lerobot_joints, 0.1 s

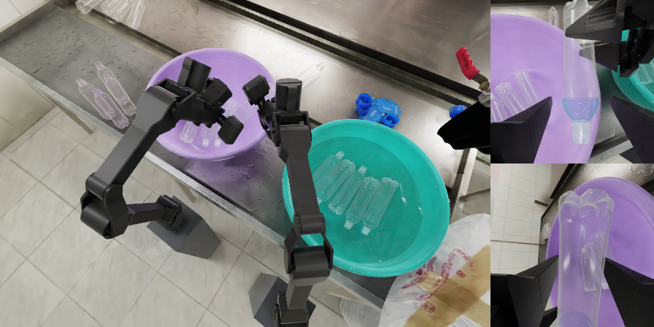R joints 40 115 111 -27 -18 64, 409 182 278, 42 76 -50, 0 -55 -84, 49. L joints 5 71 80 -61 17 10, 314 207 283, 61 -24 -75, -23 -97 12, 73. Camera 21 -53 840, 34 23 -91, 59 -81 1
{"right_j1.pos": 40.0, "right_j2.pos": 114.9, "right_j3.pos": 110.6, "right_j4.pos": -27.3, "right_j5.pos": -18.4, "right_j6.pos": 63.5, "right_grip.pos": 56, "left_j1.pos": 5.5, "left_j2.pos": 70.9, "left_j3.pos": 80.2, "left_j4.pos": -61.0, "left_j5.pos": 17.2, "left_j6.pos": 10.2, "left_grip.pos": 85}

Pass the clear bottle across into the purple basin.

{"right_j1.pos": 40.0, "right_j2.pos": 114.9, "right_j3.pos": 110.6, "right_j4.pos": -27.3, "right_j5.pos": -18.4, "right_j6.pos": 63.5, "right_grip.pos": 51, "left_j1.pos": 5.2, "left_j2.pos": 71.2, "left_j3.pos": 79.2, "left_j4.pos": -59.6, "left_j5.pos": 17.3, "left_j6.pos": 9.9, "left_grip.pos": 85}
